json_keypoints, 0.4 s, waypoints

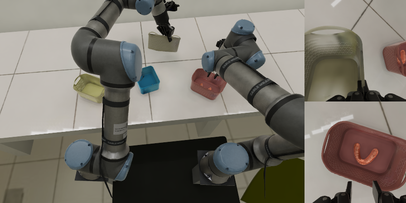R 441 -300 175, 2 12 -99, -24 -96 -12, 35. L 665 -75 219, -17 -39 -91, -68 -62 39, 3. Camera -160 -6 940, 49 3 -87, 3 -100 -1
{"right": {"points": [438.4, -313.9, 294.3, 447.5, -273.6, 178.3, 434.5, -326.6, 171.9]}, "left": {"points": [685.8, -28.4, 327.8, 657.2, -81.9, 223.6, 673.2, -67.4, 214.5]}}

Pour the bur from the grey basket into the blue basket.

{"right": {"points": [438.6, -314.0, 294.3, 447.7, -273.8, 178.3, 434.7, -326.5, 171.9]}, "left": {"points": [687.4, -67.7, 235.7, 697.2, -139.0, 139.2, 716.7, -132.9, 138.8]}}
